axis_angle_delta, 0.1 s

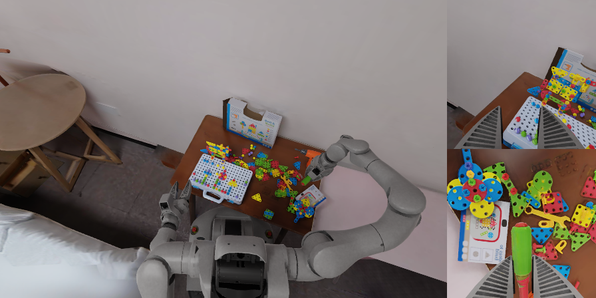R 480 -388 108, 8 8 -99, 70 70 11, 26. L 364 252 199, 93 -4 -35, 7 -95 30, 55. Camera -106 44 1260, 54 2 -84, 5 -100 1

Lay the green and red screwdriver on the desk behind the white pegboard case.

right position: 0.2 3.7 6.0; rotation: 0.61 -0.66 0.43 10.5; gripper: 2.1
left position: 1.1 -1.4 1.0; rotation: 0.19 -0.15 -0.97 3.1; gripper: 5.4
